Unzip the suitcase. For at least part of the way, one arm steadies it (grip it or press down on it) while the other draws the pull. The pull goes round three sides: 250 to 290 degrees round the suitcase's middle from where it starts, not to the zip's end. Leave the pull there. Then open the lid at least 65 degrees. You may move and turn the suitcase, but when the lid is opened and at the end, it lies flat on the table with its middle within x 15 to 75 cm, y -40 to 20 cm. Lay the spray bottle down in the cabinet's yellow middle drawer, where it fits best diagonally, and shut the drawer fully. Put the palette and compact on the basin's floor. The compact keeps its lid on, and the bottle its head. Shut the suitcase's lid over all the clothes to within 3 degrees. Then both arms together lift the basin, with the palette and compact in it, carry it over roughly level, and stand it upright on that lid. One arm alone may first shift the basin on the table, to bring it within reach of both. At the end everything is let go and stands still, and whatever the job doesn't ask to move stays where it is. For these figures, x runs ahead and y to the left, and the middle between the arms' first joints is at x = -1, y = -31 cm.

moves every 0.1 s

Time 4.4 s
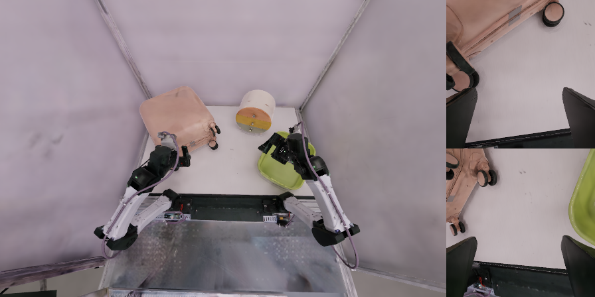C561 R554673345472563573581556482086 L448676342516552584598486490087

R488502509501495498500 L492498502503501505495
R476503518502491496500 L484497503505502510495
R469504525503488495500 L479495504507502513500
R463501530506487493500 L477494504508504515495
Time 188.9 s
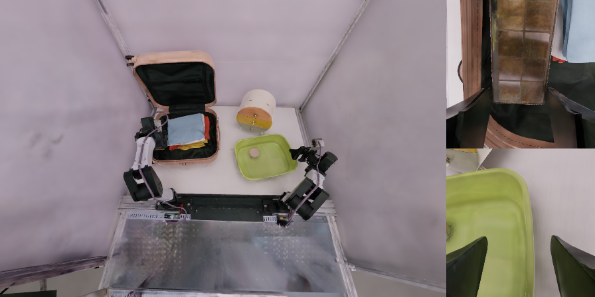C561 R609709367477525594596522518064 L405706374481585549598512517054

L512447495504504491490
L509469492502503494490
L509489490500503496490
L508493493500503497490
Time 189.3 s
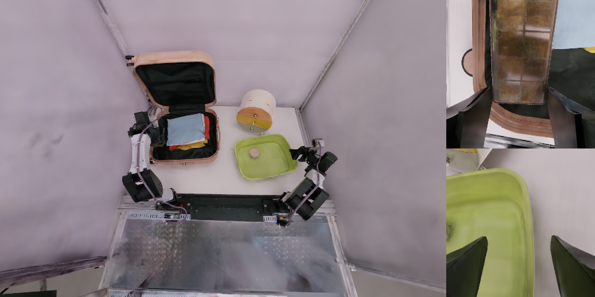C561 R609709367477525594596522518064 L406698372487586549599506516054

L506491498502502499490
L504490500503502499490
L504490501503502500490
L504489501503502500490
L503489501503502500490
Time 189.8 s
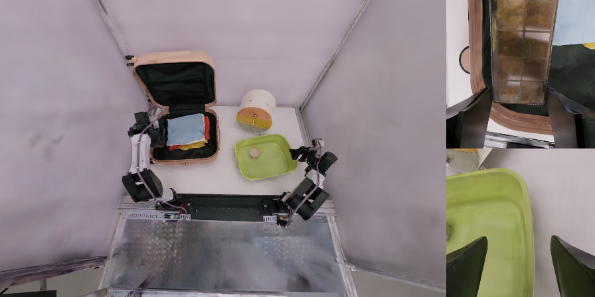C561 R609709367477525594596522518064 L407698372488587548599506515054

L503489502504502500490
L503489502504502500490
L503489503504502500490
L503489503504502500490
L503489503504502500490
L503489503504502500490
L503489503504502500490
L503489503504502500490
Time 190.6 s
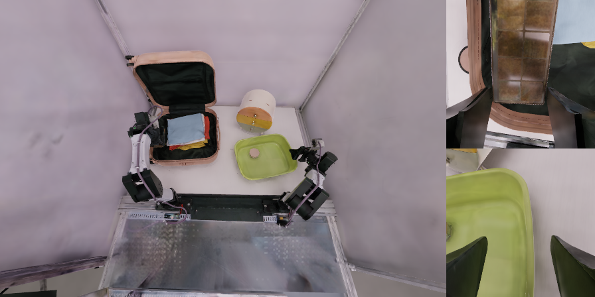C561 R609709367477525594596522518064 L407698372488587549599505515054

L502489502504501500490
L502490502503501500490
L501492502
L501493503
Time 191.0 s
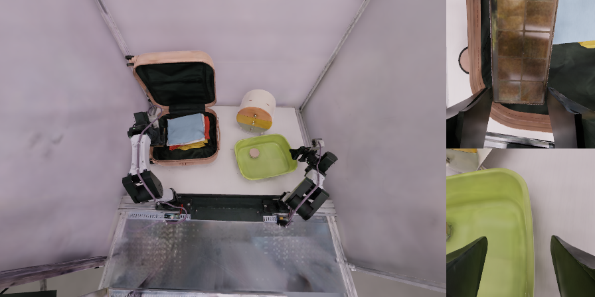C561 R609709367477525594596522518064 L408697372489586550599505514054

L501495502
L500495502
L500495502
L500495502
L515493501501504500490
L530492500501508500490
L543490498501511500490
L536490498501509500490
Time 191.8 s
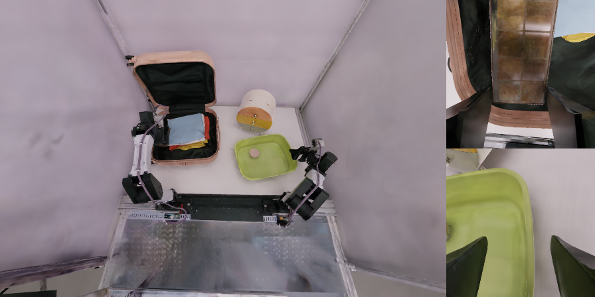C561 R609709367477525594596522518064 L416695372494586551600505504054

L534491496500507500490
L533494495498506499490
L541493495498508499490
L533493496499507500490
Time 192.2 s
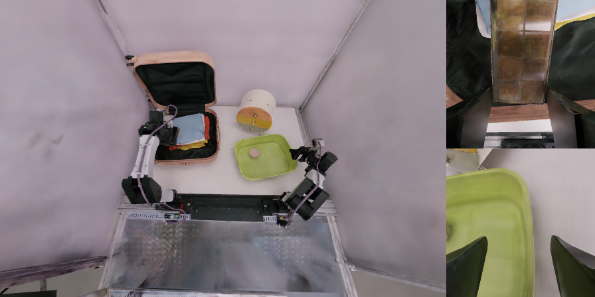C561 R609709367477525594596522518064 L428694371501587550600504492054

L532492495499506500490
L533492494498506500490
L540491494498507500490
L533493496499506500490
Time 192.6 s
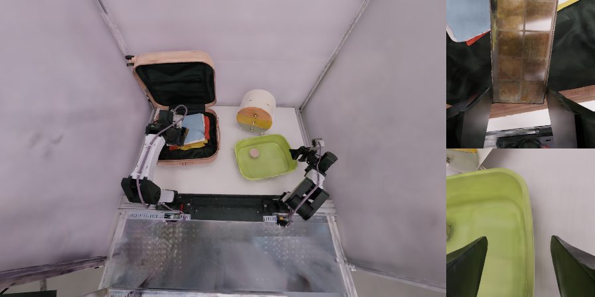C561 R609709367477525594596522518064 L440692369507587549598503481054

L531496496497505500490
L532499496496504500490
L540498496495506500490
L533500497496505500490
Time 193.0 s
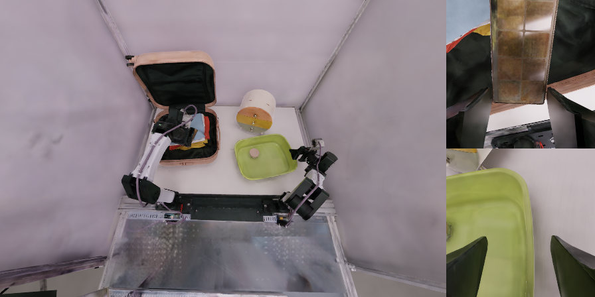C561 R609709367477525594596522518064 L451690368513588547596501471054

L532502497496505501490
L533502496496504501490
L541501497496506501490
L533501498497505501490
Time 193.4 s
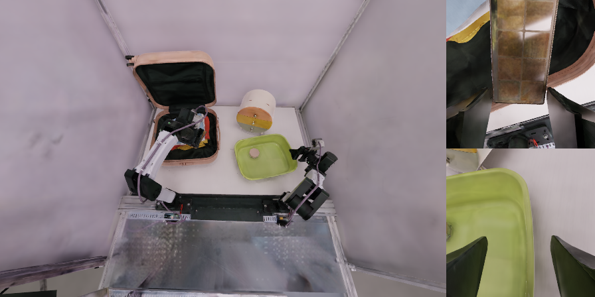C561 R609709367477525594596522518064 L462689366518589543592500462054

L532502498497504501490
L532503497497504501490
L542502497497506501490
L534503497497504501490
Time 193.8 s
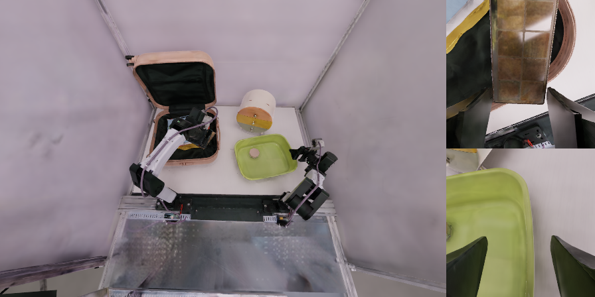C561 R609709367477525594596522518064 L473689365522589540589499454054

L533504498497503501490
L533505497498503501490
L542504497498505501490
L534505497499504501490
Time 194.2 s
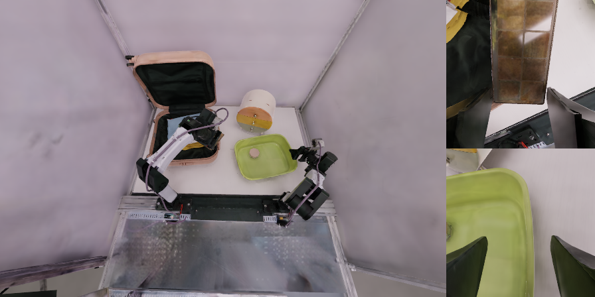C561 R609709367477525594596522518064 L485689364525590536585497447054

L534506497499504501490
L534507497500503500490
L544506498501505500490
L536506498501504500490
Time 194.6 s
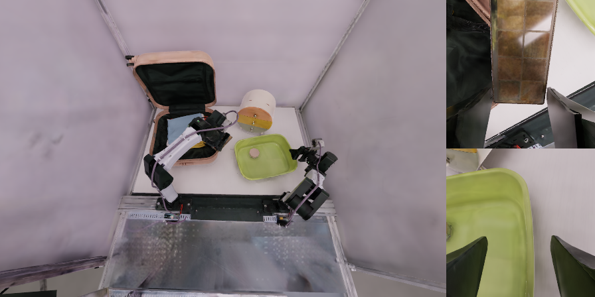C561 R609709367477525594596522518064 L495690361528590533581496441054

L538507500502504499490
L538507501502503499490
L546506501503504498490
L540506501503503498490
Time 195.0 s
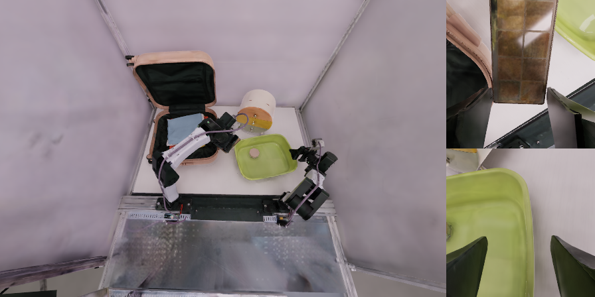C561 R609709367477525594596522518064 L506692360532590531576496435054

L539509499503504498490
L539509499503504498490
L548509499504505497490
L541508500504504497490
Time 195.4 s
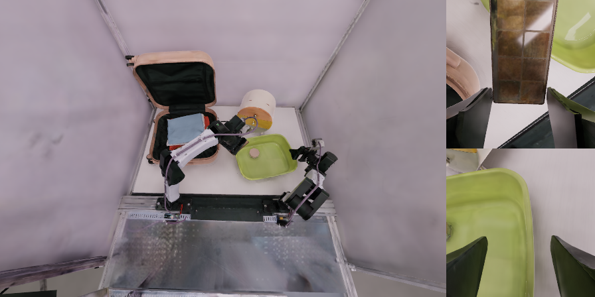C561 R609709367477525594596522518064 L517694358535589530571495430054

L540511499504504497490
L540511500504503497490
L548512499505505496490
L541510499505504497490
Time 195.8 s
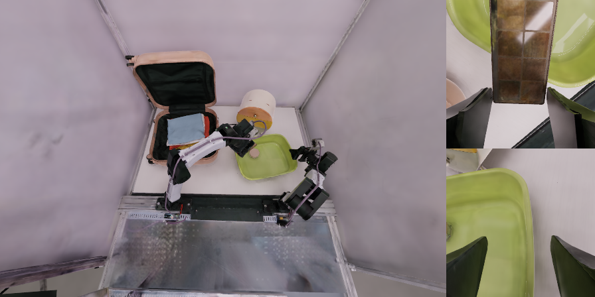C561 R609709367477525594596522518064 L527697356539587529566495425054

L540514497504504497490
L540515499505504498490
L547517500505505497490
L539515500505504497490
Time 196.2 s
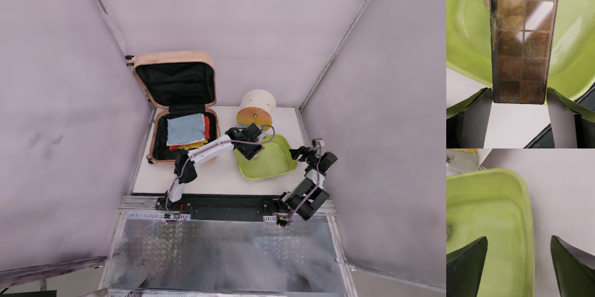C561 R609709367477525594596522518064 L538701354543586528561495421054

L537520498504505498490
L536522499505505498490
L543526499505506498490
L536522499505505499490
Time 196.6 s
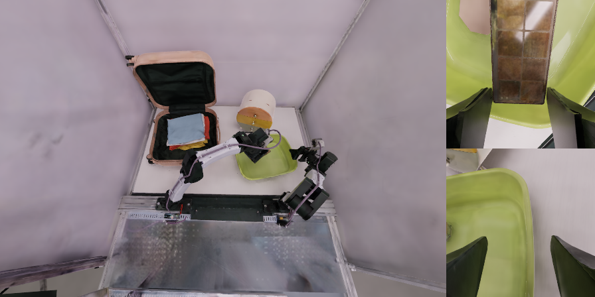C561 R609709367477525594596522518064 L547708353545585526557495418054

L534527498504505500490
L531528499504505500490
L535532501504505500490
L529527501504504500490
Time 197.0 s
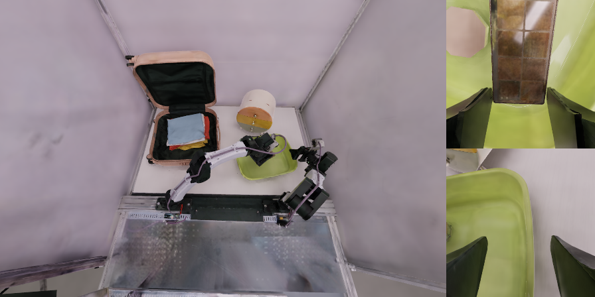C561 R609709367477525594596522518064 L555716352545586525553497415054

L523534500503503500490
L516535501503501500490
L515535503503501498490
L512541503
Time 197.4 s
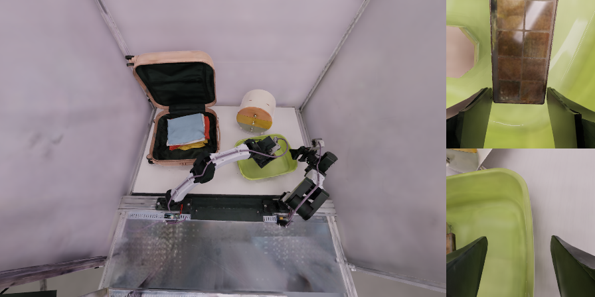C561 R609709367477525594596522518064 L559722353547585525551497414054

L510543501
L509538501
L509531501
L508526500
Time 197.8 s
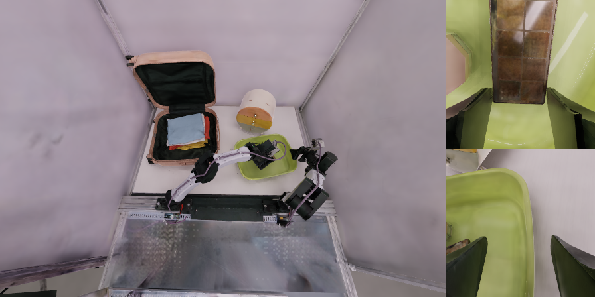C561 R609709367477525594596522518064 L560730353546585525551497414054

L507524500
L505525499
L504526498
L502527497
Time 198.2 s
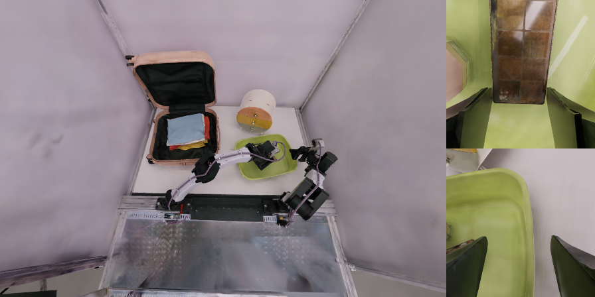C561 R609709367477525594596522518064 L561733354548584525551497414054

L502526497
L502523497
L502519497
L502517497
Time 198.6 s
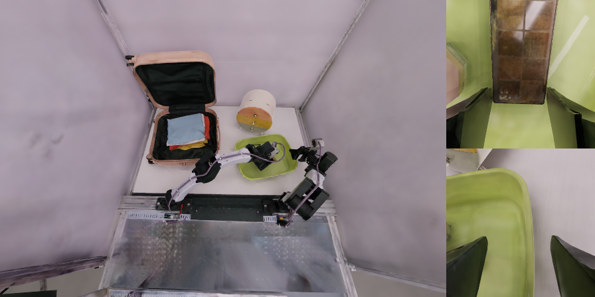C561 R609709367477525594596522518064 L561735354548584525551497414054

L501517497
L501517496
L501517496
L501517496
L501517496
L501517496
L501517496
L501517496
L501517496
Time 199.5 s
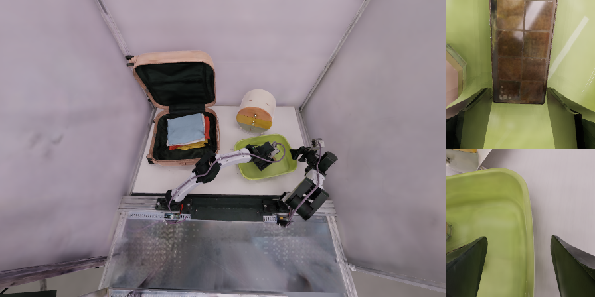C561 R609709367477525594596522518064 L562735354548584525551497414054

L500515496
L499511498
L498507499
L498507499
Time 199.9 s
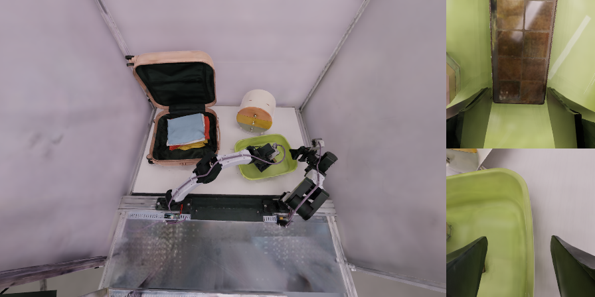C561 R609709367477525594596522518064 L562737353548584526550498414054

L497507499
L497507499
L497507499
L497507499
L497507499
L497507499
L497507499
L497507499
L497504499499499502517
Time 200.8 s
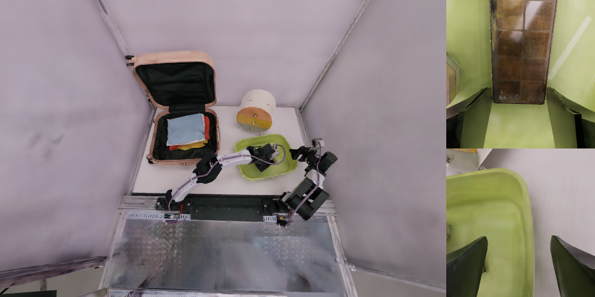C561 R609709367477525594596522518064 L562737353547584526550499414054

L497502499499499502517
L497499499499499502515
L497494500
L494476500
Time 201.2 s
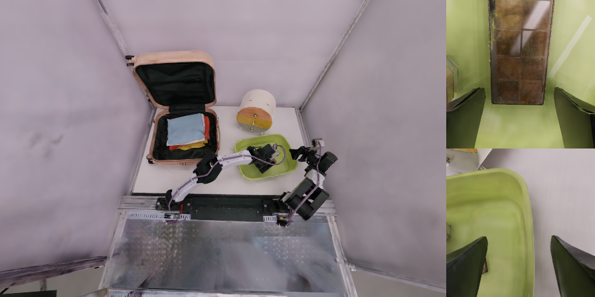C561 R609709367477525594596522518064 L562738353547584526550499414069

L491458498
L483438497500499501500
L478423496502499499500
L479430497502499498500
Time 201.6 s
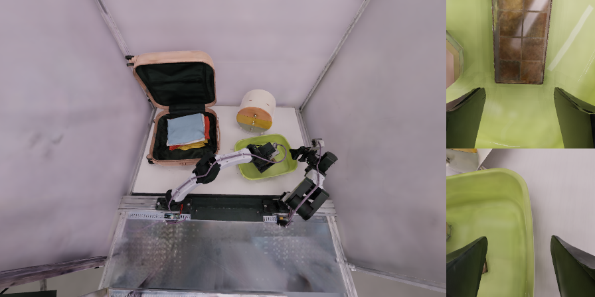C561 R609709367477525594596522518064 L558731351543587524550499414069

L474418505507500496500
L467415513510500495500
L470432513509500497500
L461434517511500499500
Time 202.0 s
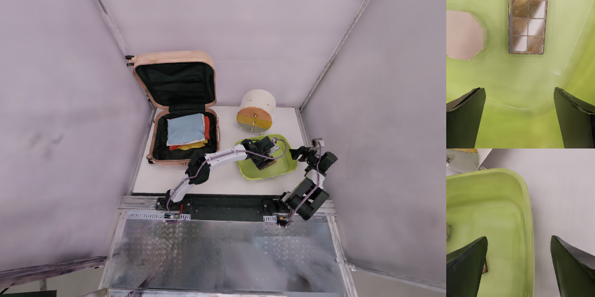C561 R609709367477525594596522518064 L553714351546584529548503413069

L454436524513499501500
L442436529515499504500
L452444524513499502500
L450441526514499502500
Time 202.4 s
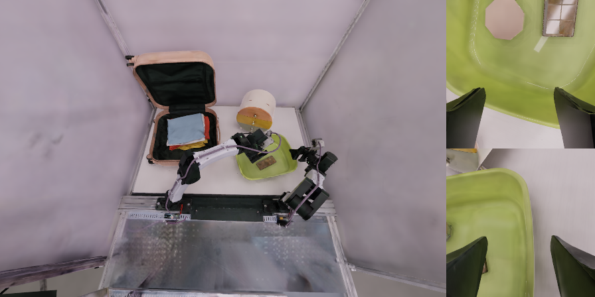C561 R609709367477525594596522518064 L542702358544581538548514413069

L447443526515499504500
L438443529517499506500
L448452524514499505500
L445450525515499505500
